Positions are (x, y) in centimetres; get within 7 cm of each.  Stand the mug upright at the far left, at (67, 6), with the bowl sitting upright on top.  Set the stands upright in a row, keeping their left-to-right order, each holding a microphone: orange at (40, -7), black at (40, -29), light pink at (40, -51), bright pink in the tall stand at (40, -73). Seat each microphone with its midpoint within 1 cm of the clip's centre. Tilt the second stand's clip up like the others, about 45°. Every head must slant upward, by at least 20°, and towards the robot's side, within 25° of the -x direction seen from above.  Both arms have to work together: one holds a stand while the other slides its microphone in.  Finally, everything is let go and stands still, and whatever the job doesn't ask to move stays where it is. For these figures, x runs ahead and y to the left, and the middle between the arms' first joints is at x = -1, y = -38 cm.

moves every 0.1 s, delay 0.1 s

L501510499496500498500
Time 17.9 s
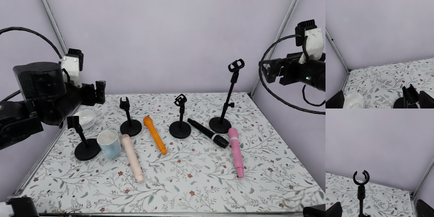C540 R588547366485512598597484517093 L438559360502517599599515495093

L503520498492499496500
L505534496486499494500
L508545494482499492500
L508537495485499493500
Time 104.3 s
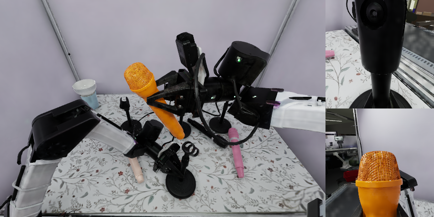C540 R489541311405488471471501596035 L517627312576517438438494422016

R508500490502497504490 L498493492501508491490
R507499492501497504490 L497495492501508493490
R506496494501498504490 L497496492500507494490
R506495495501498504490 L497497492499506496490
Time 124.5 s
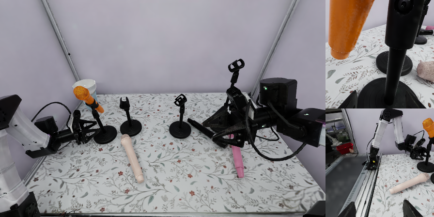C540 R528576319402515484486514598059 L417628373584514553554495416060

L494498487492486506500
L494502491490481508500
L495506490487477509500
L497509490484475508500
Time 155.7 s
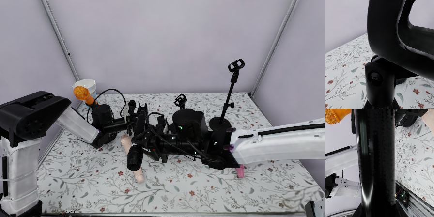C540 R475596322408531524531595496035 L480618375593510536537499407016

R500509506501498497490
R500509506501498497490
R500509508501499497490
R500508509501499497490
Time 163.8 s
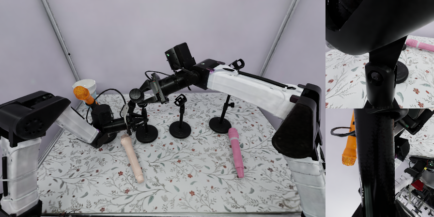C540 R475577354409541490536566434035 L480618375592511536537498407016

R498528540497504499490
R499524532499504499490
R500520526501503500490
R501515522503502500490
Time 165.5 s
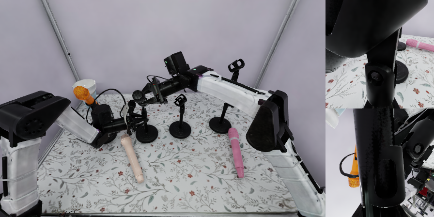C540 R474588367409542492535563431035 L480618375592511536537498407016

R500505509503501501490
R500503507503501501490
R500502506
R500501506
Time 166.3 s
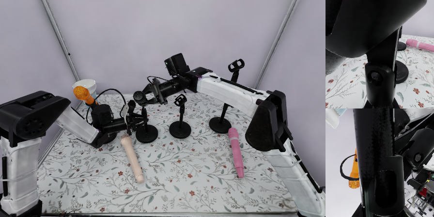C540 R474589369409541492535564432035 L480618375592511537537498407016

R500499503
R500499503
R499499502
R499499502
R499499502
R499499502
R500499502
R500499502
R500499502
R500499502
R500499502
R500499501500500500526 L500500500500500500540
R500500500500500500526 L500500500500500500540
R501500499500500500525 L500499500500500499539
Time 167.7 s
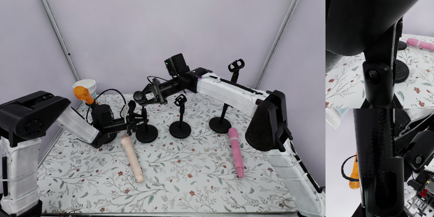C540 R474592371409542496533565432059 L480621375592514537537499407053

R501493493499497501500 L500489501501500496508
R508484490499495503500 L493484498502501495500
R514479488499494503500 L486483494503501495500
R524476488498494503500 L480482492502500495500
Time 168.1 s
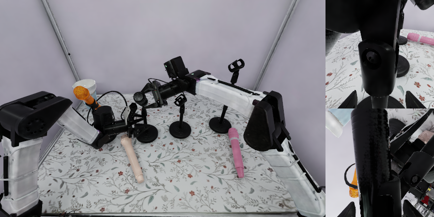C540 R475595373410544498534565432060 L479624374592516537537497407060

R530468487499494503500 L477478492502499495500
R529454483503493504500 L480471496500496494500
R526444479507492504500 L485466498497494494500
R518441477512491504500 L492468499493490494500
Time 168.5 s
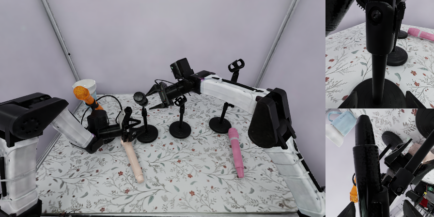C540 R482597377412547500534565432060 L473625371590519539540493409060

R515441477515491503500 L493475500487486495500
R513443480519491502500 L494483499482484497500
R512444483522492501500 L495488497479483497500
R513439486526492502500 L494490496478483498500
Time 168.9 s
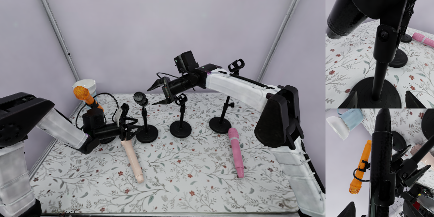C540 R485591376412548503538573443060 L471622370586523546550483415060

R514433487528491503500 L491492496477483499500
R518431488530490503500 L488493497476483500500
R523432490530490503500 L487494498476483500500
R531439493530490502500 L488495498477483500500
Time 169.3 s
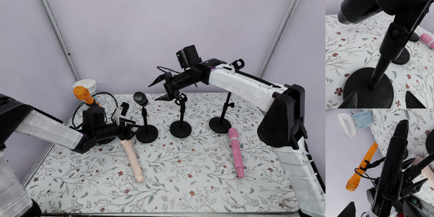C540 R488586379414549511542583463060 L469622367578536552562468428060

R537444496530491502500 L491494499478482500500
R540453496530491502500 L494491501479481500500
R540459496530491502500 L496487502481480500500
R534460494531491502500 L496485502483479500500
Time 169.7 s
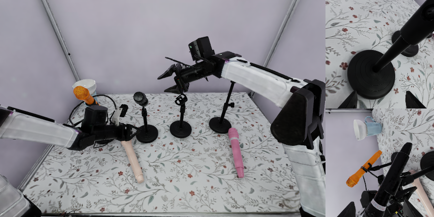C540 R499581384415548520546588486060 L466625365567552552574458447060

R528459491532491502500 L496485501483478500500
R521457487532491502500 L496485500484477501500
R517456485533491503500 L496482499485476501500
R515456485533491503500 L495480496486475501500
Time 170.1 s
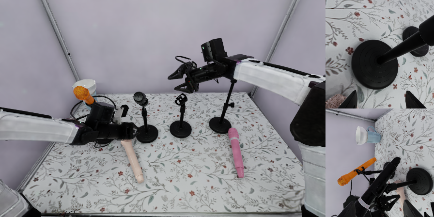C540 R508581387416546529550586507060 L466626362555565552583455468060

R515458485533491503500 L494479494487474502500
R515461486534491502500 L492480491488473503500
R515464486534491502500 L490481489489473503500
R516468486534491501500 L487483486489473504500
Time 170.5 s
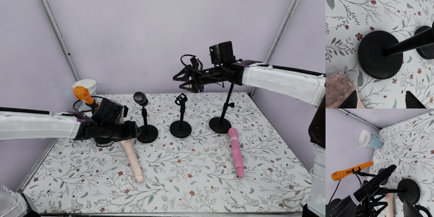C540 R514581388416541536552580530060 L466625358540576550591459491060

R517470486534491500500 L485484484490473505500
R519473483534491500500 L485485483491474506500
R520475480535491499500 L484487482492475506500
R520479473535491499500 L484490483493476506500
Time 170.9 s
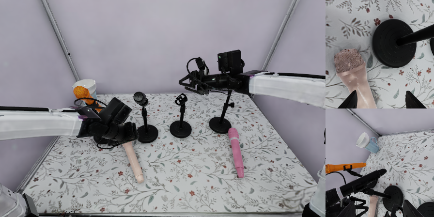C540 R520584388417535543554567550060 L463625352523585547594467513060

R519481469536491499500 L485493485494477506500
R516485464536490499500 L488495489495480505500
R514489463536491498500 L490497491496482505500
R507482470529491500500 L492497496498486503500
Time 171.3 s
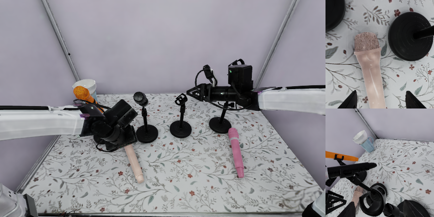C540 R528591382417529548556550566060 L460625346510590542593476529060

R504487474528492499500 L494496498499488502500
R502492479528493499500 L496494500500489501500
R503497478525494499500 L499493502501491500500
R500504483522494498500 L500492503502492500500
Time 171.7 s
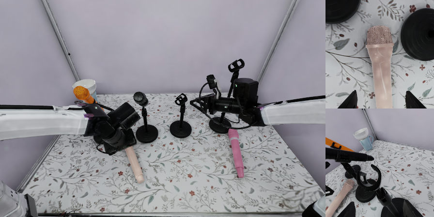C540 R532598377417524551556532576060 L458626343503592539591482537060

R497507488522494498500 L501492503502493500500
R494513491520494497500 L502491505502494499500
R493526492516494496500 L502491506503494499500
R491528493514495496500 L501492506503495499500
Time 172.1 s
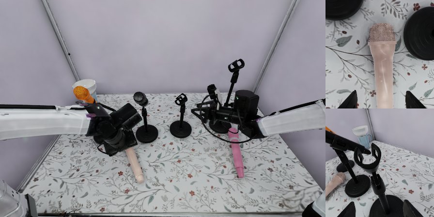C540 R533606376418519554557517580060 L458627342501593538591483539060

R491518494512495498500 L501492506503495499500
R489515493511494498500 L501492506503495499500
R487510492511493499500 L502492506503496499500
R486508491509493499500 L501495504502497499500
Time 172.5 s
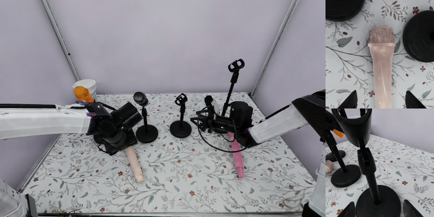C540 R534618378420520557559508580060 L459625343500592539589482541060

R486509489507493499500 L500498501
R487505489506493499500
R487502489505493500500
R488501488504493500500
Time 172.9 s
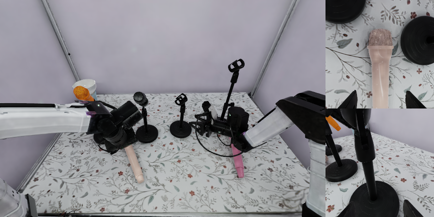C540 R533624378421519558559501580060 L459624343500591540588481543060

R488498488502493501500
R487497487501492501500
R487498488501492501500
R487500488500492501500
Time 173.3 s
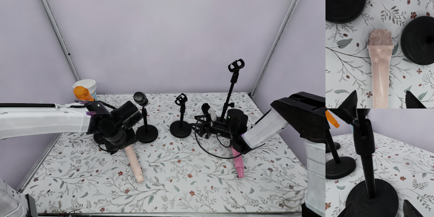C540 R533626378421519559560499580060 L459624343500591540588481543060

R487502487500492501500
R487498488500492501500
R487494488501492501500
R487492488501492502500
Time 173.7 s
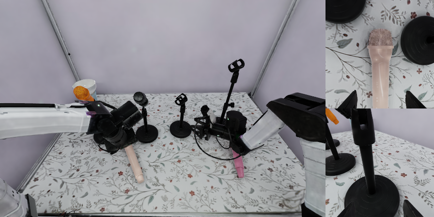C540 R533629378421520558559499580060 L459624343500591540588481543060

R487491488501492502500
R487491488500492502500
R487492488500493502500
R489492489500493502500
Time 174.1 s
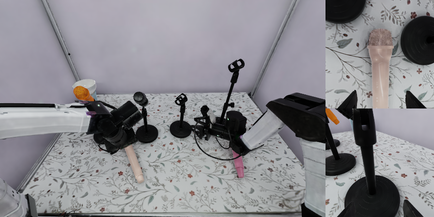C540 R533629378421520558559499581060 L459624343500591540588481543060

R491492491500494502500
R495493495500496501500
R498493497
R499494499
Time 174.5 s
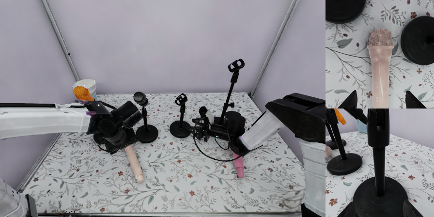C540 R530628375418520554555499584060 L459624343500591540588481543060

R499494500
R500497500
hold
hold
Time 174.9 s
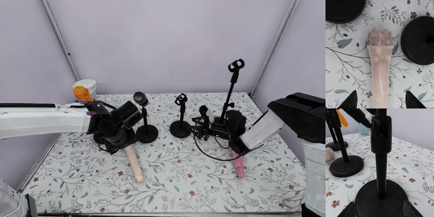C540 R530627375418519553554499584060 L459624343500591540588481543060

hold
hold
hold
hold
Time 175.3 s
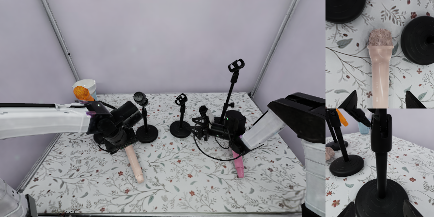C540 R530627375418519553554499584060 L459624343500591540588481543060

R494502508 L502508506501501499500
R488505516499502500500 L505515512502501497500
R481506521 L505525517502501498500
R478508524 L504530518
R486515518497503499500 L502525517
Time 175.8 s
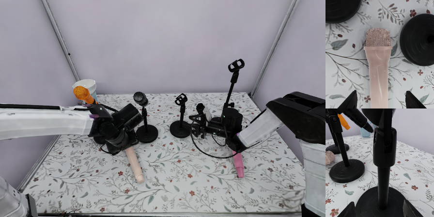C540 R524624378416516552552497585060 L460630345500591541589481541060

R490518515496503499500 L501520515
R492516514496503499500 L502515513501499497500
R491514515497503500500 L501516512
R494513512497503500500 L500513509
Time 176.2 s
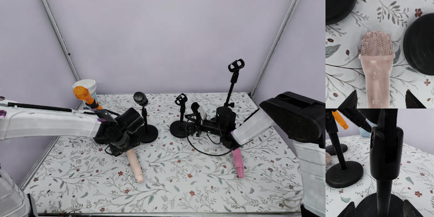C540 R521626380416517552552498585060 L460635348501591542589481541060

R496513510498502500500 L499512507
R497512510498502500500 L499511507
R496511510498502500500 L499512507499499499500
R496511510498502500500 L498513506
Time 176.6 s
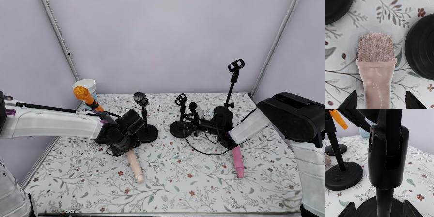C540 R520626381416517552552498585060 L460637349501591542589480541060

R497511508498502500500 L498513505
R499512508497503499500 L497511505499499500500
R500512508497503499500 L497509505
R500511508498503499500 L498507504
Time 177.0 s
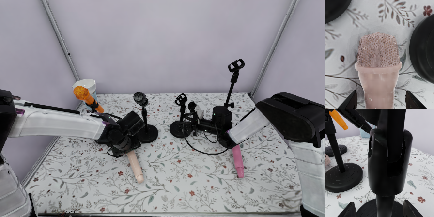C540 R519626382416518552552498585060 L459640350500591541589482541060

R500510508498503500500 L498505504
R500509506 L498504504
R501507503 L498504504
R500502502 L498504504
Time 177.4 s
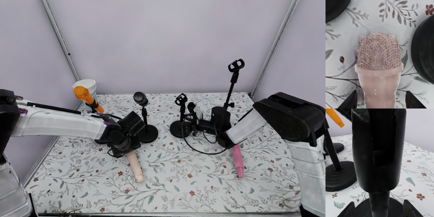C540 R519629383417519553554499584060 L459641350500591541589482541060

R500498501 L498503503
R499497501 L500502501
hold
hold
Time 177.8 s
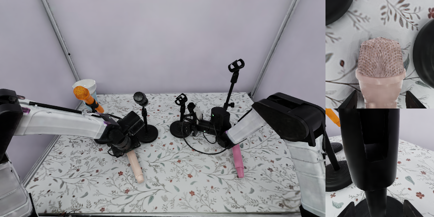C540 R519629384418519554554500584060 L458642351499591541589482542060

hold
hold
R500499499501499500460 L500500500499500500460
R500499500501499500460 L500500500499500500460
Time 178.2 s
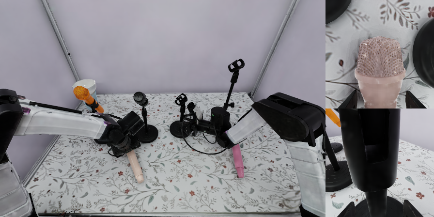C540 R519629384418519553554500584046 L459642351500591541589481542046

R500499500501499500460 L500500500500500500460
R500499500501500500479 L500499500500499500467
R501500500501500500486 L499500500500499500467
R501500501501500500486 L499499500500499500467
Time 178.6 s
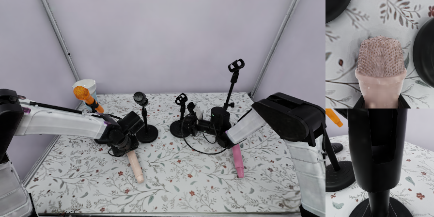C540 R519629384418519553554500584015 L459642351500591541589481542034

R501500500500500500486
R501494500499500499490 L498492498499500501490
R501489499497500498490 L496485496498500502490
R501477499498500498490 L501475495501501501490
R502464499 L508465496505502500490
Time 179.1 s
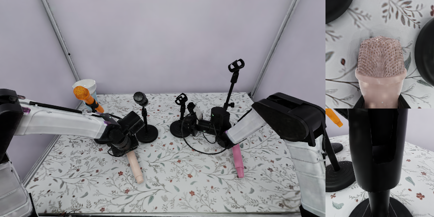C540 R519629384418520553554500584016 L457642349498592538589485542034

R502458496500500500490 L522458492512506499490
R501452493503499502490 L533452488518510498490
R501452486507498503490 L539454483521512498490
R502452478509496504490 L538457482521511498490
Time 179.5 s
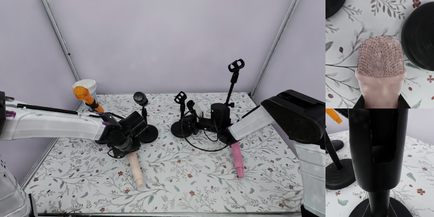C540 R520627382419527552554504584016 L465634344502589545593482531034

R502455474509496505490 L530464488519508498490
R500457469509493505490 L530463491519508498490
R499458466510491506490 L532460494519509497490
R498458464510489506490 L535456495519511496490
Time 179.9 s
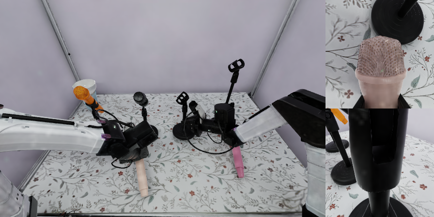C540 R521625376418528550553504584016 L473630338506584553597482518034

R498460464511488507490 L540448498519512495490
R498462465512487507490 L543443501519513495490
R499466465512487507490 L544441502519513496490
R498465473513489507490 L532451503516510496490
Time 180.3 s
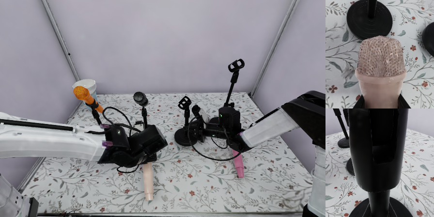C540 R523625367415529545548507587016 L484622335514578561598480503034

R499462476513490507490 L529455504515510497490
R499459478514491507490 L529456505515510498490
R501458476514491507490 L536448505516512497490
R500459480514492507490 L534453504515510496490
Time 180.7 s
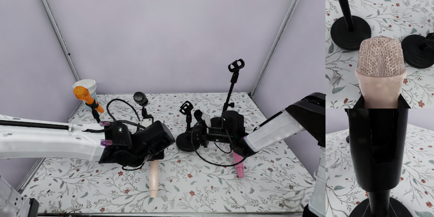C540 R524626361413530540544507589016 L492613335522572566597479490034

R499464484514493508490 L532455505515510496490
R499468487514494508490 L530457506515511498490
R499471487514494508490 L534450507516512497490
R498472489513494507490 L530453506515510496490
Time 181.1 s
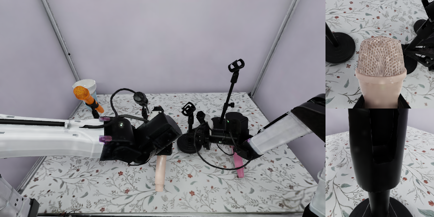C540 R525624358412527539542505591016 L500604336530566569595480477034

R498479491512495507490 L531451506515510495490
R497487493512495506490 L531451506516511496490
R497496493510495506490 L534445507516513495490
R498496493509495505490 L528453505514510494490
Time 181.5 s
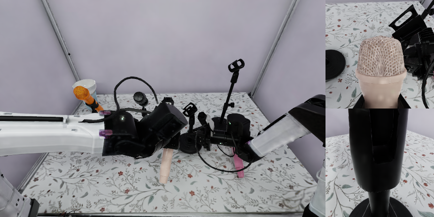C540 R525624357411524540541503591016 L507595338538559571592483465034

R498494492508495504490 L529451504513511494490
R498489493509495505490 L531451504513512494490
R498492493508496504490 L536445504514514494490
R498495493507496504490 L538441504515516493490
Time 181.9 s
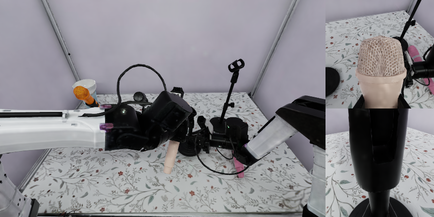C540 R525628357411523539541503591016 L514586339546552572588486454034

R499497492506496503490 L538440504516517493490
R499499492504496502490 L536442504516516493490
R499500491503496502490 L535441506516516492490
R500502491501497501490 L535439506517516492490
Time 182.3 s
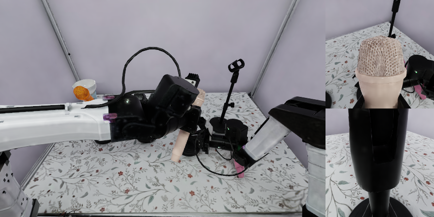C540 R525629358410520539540500592016 L524575340557544570580491441034

R500503491501497501490 L532441505516516492490
R500503491500497500490 L532438504517516491490
R500503491499497500490 L532437502518517491490
R501503491499497500490 L528441501517515491490
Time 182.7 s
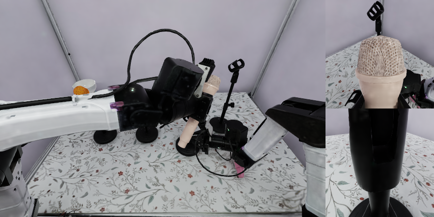C540 R524629358410519539540499592015 L534563343568534565570498428034

R501503491499497500490 L529440502518517490490
R501503491499497500490 L529439503519518490490
R501503491499497500490 L523446502516515490490
R501503491499497500490 L522449503517515490490
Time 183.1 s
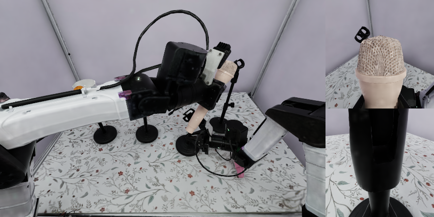C540 R524629357410519539540499592015 L542553346577524559559506419034

R500502492499497499490 L520451502518516490490
R500502493 L521451504519517489490
R500502496 L518453506519516489490
R500502497 L512459506518513489490
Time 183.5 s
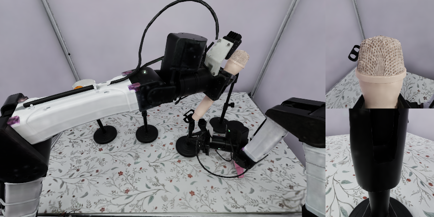C540 R524629356409518538538499592016 L547549348584518552550513414034

R501503498 L508461504516511488490
R501503498 L503467500514509488490
R501503498 L499473499511507488490
R501503499 L496480497509505490490
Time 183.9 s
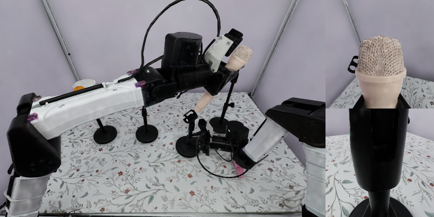C540 R524629356409518537537499593016 L550548352589510545543520412034

R501503499 L494484495507504492490
R501502500 L492474493507503491490
R501502500 L490462491507503489490
R500502500 L488457491507502488490
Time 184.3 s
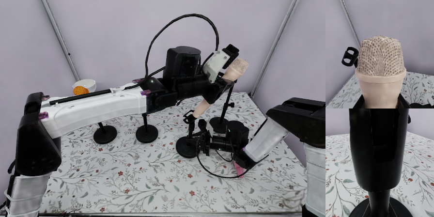C540 R524629355409519537537499593016 L550557353589514544541521411034

R500502500 L487457491507502489490
R500502501 L487459492506502490490
R500502501 L488462493506502491490
R500502501 L488462493505501491490
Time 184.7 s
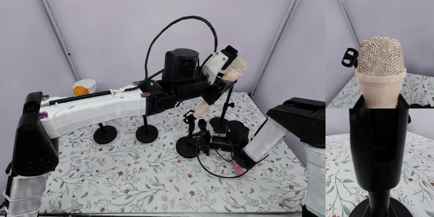C540 R524629355409519536537499593016 L550557353589512544541521411034

R500502501 L488462493505501491490
R501502501 L489462493505501492490
R500502501 L489462494505501492490
R500502501 L489462494505501492490
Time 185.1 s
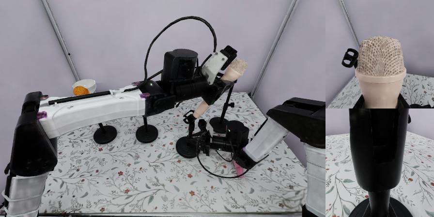C540 R524629355409519536537499593016 L550557353589511543541521411034

L489462494505501492490
R500502501 L490464494505501492490
R500502500 L493468494505501493490
L496478495504501495490
L500493497502501498490
